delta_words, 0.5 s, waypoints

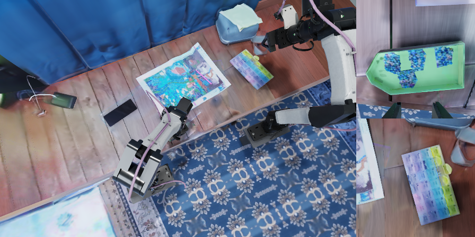R 373 618 486, -18 87 45, 93 -1 38, 90. L -10 880 170, -1 100 -6, 87 4 50, 23. Camera 931, 1 96 27, 100 -1 0

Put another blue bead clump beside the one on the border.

R right 0 L left 9 down 14 near 4 tipaway 3 ccw 10 close 1
